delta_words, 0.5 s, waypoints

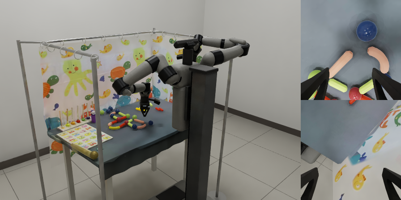R 276 461 1879, -19 96 22, 18 -18 97, 89. L -42 739 1746, -2 100 1, 8 1 -100, 61. Camera 821, 0 34 94, 100 0 0

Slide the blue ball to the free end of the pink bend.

L right 44 down 7 near 23 ccw 16 tipright 1 open 1
